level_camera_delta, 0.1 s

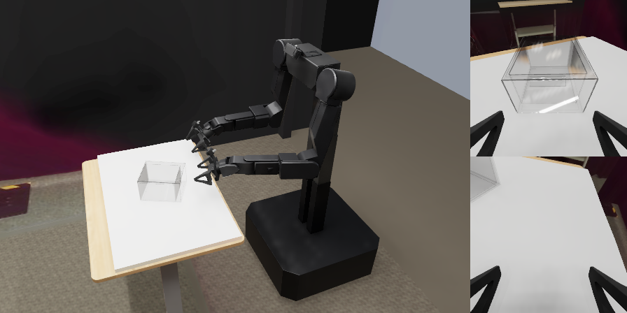R -226 1139 1773, -81 53 -24, -37 -14 92, 99. L -162 1091 1469, -95 30 6, 6 2 100, 98. Base. Camera 1208, 0 56 83, 100 0 0

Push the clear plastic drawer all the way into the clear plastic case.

R500500500500500500500 L502503501500500499502 B500500500
